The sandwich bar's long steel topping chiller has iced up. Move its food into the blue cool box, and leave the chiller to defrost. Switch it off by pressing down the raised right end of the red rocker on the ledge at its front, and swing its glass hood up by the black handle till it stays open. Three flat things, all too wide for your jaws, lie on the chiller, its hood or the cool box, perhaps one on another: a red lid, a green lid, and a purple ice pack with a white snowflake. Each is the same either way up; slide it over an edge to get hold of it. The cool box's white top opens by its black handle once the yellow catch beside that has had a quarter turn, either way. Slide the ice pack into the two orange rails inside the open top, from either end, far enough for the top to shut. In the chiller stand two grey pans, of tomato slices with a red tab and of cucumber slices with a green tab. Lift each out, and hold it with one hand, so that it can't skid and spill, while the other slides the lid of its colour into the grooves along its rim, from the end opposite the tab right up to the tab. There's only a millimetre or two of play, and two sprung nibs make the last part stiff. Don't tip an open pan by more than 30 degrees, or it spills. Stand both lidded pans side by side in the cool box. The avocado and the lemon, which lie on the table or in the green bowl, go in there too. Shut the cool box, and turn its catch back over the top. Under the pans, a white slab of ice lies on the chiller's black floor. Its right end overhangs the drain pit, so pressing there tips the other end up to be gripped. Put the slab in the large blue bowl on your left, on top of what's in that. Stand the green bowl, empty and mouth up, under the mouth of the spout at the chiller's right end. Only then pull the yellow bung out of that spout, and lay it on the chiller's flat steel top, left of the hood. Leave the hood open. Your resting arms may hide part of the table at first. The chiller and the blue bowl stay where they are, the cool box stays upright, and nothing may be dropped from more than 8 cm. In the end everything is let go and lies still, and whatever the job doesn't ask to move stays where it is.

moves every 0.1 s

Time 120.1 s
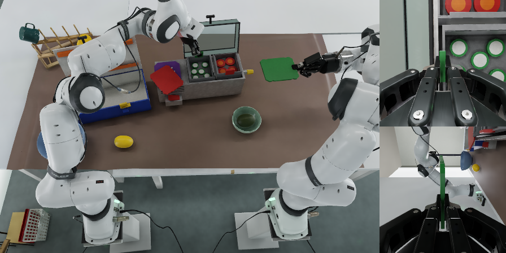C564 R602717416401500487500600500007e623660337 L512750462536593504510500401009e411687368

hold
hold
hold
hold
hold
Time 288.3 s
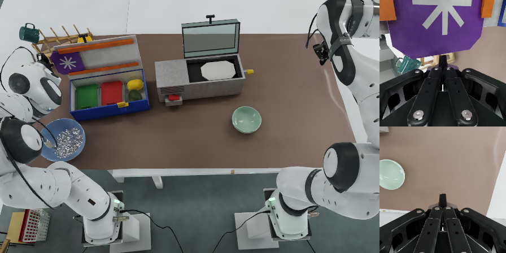C564 R623701408501600500600499510000e606653292 L345745445484564575513577437000e382656305

L509502499
L509502497
L510503497
L512503497
L513504497
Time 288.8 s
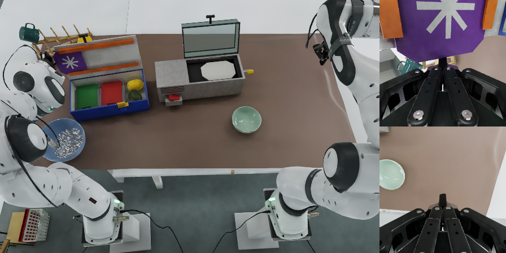C564 R623701408501600500600499510000e606653292 L349744447484564575512577437000e385656306

L514504496
L514505496
L514505495
L513506495
L511506495
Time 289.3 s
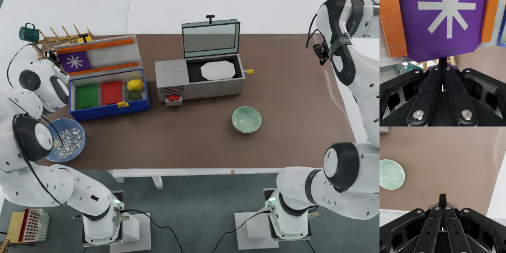C564 R623701408501600500600499510000e606653292 L353744448483564575511577437000e388655307

L511506495
L514506495
L517506496
L519506496
L519506496
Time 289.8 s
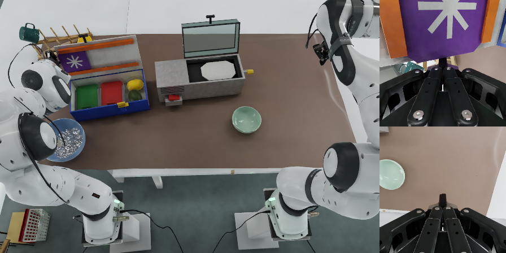C564 R623701408501600500600499510000e606653292 L353744448482563575512577438000e390655308

L519506496
L519506496
L519506496499501498500
L519506496499502498500
L518506496499502498500
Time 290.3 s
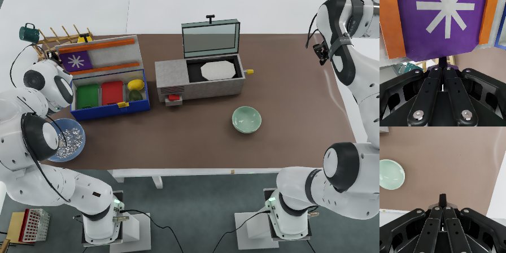C564 R623701408501600500600499510000e606653292 L356744448482564575513577437000e391655308

L512505497
L501500497
L491496497
L487495497
L489495497
